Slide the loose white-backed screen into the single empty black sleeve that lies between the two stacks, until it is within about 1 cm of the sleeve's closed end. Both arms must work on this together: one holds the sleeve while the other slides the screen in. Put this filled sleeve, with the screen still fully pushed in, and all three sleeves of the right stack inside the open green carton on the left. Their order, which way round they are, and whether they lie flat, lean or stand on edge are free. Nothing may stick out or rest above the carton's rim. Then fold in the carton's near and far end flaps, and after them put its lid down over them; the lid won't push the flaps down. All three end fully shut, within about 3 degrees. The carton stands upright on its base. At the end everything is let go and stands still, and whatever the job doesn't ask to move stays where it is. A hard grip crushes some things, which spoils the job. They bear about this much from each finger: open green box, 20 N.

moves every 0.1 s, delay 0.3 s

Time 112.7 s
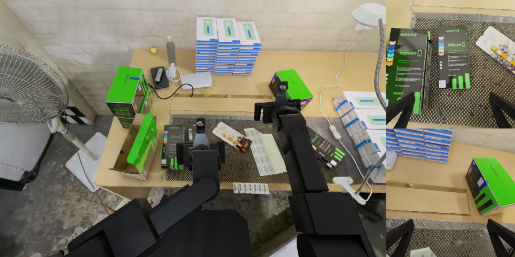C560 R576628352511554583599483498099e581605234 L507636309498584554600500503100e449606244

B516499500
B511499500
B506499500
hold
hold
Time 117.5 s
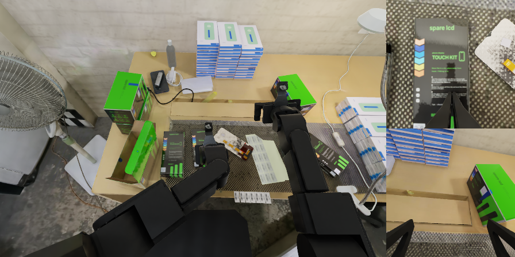C560 R575628353511554583599483499099e581605236 L515657316496590544600500507002e459604254

L500500500500500500500
L500500500
hold
L499501499
L499501499
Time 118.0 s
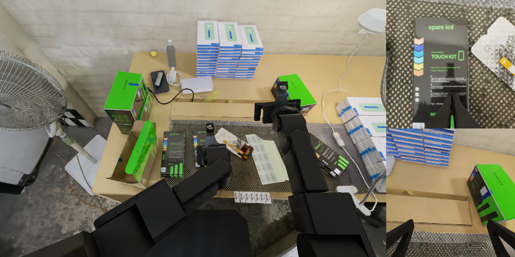C560 R575628353511554583599483498099e581605236 L516657316497590544600500507002e459604255

L499501498
L499501498
L499501499
hold
L499501499
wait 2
R495503494495495499493 L499497499500499500540
R489507488489490497493 L499494499500499500540
R488505486488488496500 L498490501501499500540
R489503486489487496500 L498487502502500500540
R487504486489487496500 L498486503502500500540
R487504486488488496500 L501484503503500499529
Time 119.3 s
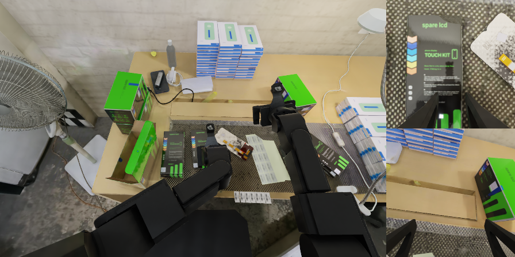C560 R571631351505563577598481509092e583604236 L517657314497591542600500507041e459604255

R486504487488488497500 L503483504503500498513
R487503488489487497500 L502483504503500498500e494496510
R488500492490487496500 L500484503503500499500e493496510
R489499493490488496500 L501483504504502499500
R487501492489488497500 L501484502504501499500
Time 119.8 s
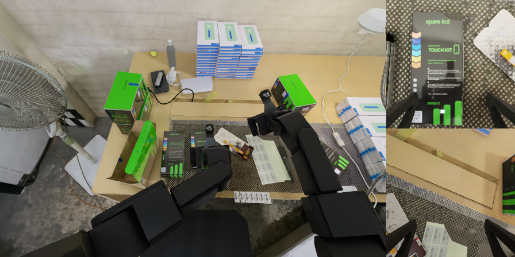C560 R564637341493580559592482535092e590601237 L515655312496591540600501508092e457604256

R488504491488488497500 L501486500503500499500
R489506491488488496500 L500487498
R491507491488488496500 L500487497
R491506491489489497500 L500489496
R494505493491491496500 L500490496
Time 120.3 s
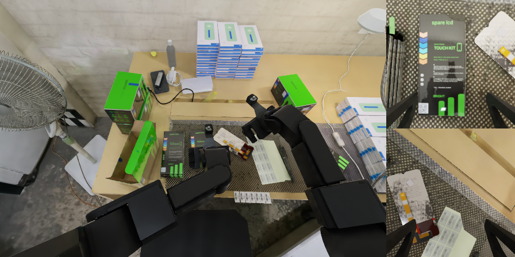C560 R557639334487591538580487559092e593599243 L514652311495591541600502507092e455603258

R495504495492493497500 L500492495
R497502498495496499500 L501494496
R498501500497497499500e508492511 L501495495
R496501498496496499500e509491512 L501494496
R499502497495494497500 L501494495
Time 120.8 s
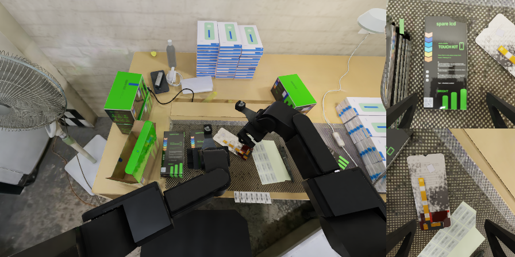C560 R553642329487597520569494573092e594597249 L513650309496590543600501507092e453603258

R498501498495495498500 L501494495
R497502498495496498500 L501494495
R498501499497497499500e507491512 L501494496
R498499501e508491510 L501495497
R505499502 L502495498
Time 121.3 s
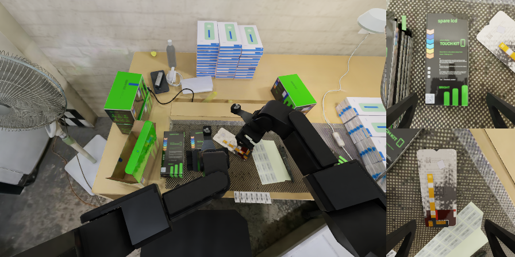C560 R551644326488599511563499578092e596595253 L512649308496590542600501507092e452603257

R503497503 L502495498
R502497504 L502495499
R501497504 L502495499
R501497503 L502497499
L501497500
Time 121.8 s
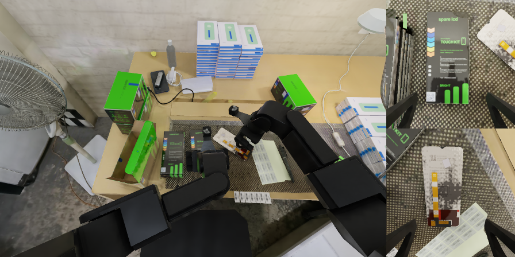C560 R550645326488599509561500580092e597593255 L512649307496590543600501507092e452603257

L500498500
L500498500
hold
hold
hold
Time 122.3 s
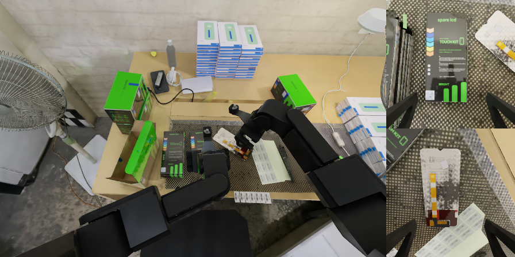C560 R550644326488599509561500579092e597593256 L513648307497590543600500507092e452603256

hold
L497503500499501499500
L493507500498502499500
L490512498497501500500
L491514500
L496516499
L497516498
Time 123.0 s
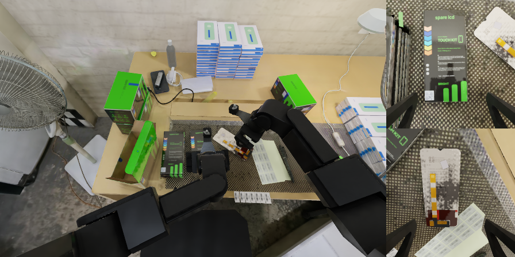C560 R550644326488599509561500579092e597593256 L512650306499590543600500504092e450604255

L499514498
L501508500
L503507499
L504507499
L504509498
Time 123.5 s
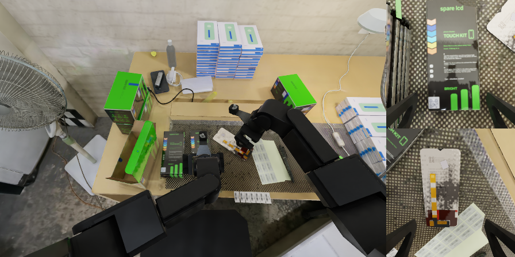C560 R550644326488599509561500579092e597593256 L509656306498590543600501504092e449604252

L503509498
L503508498
L504505498
L504502499
L503502499
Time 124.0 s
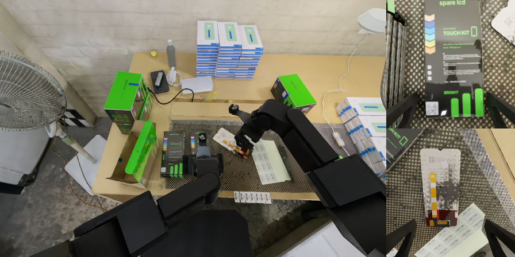C560 R550644326488599509561500579092e597593256 L509659307498590543600501504092e450605251

L503502499
L503502499
L502502499
L502501499
L502501499
R491511501497500497500 L502501499498500500468
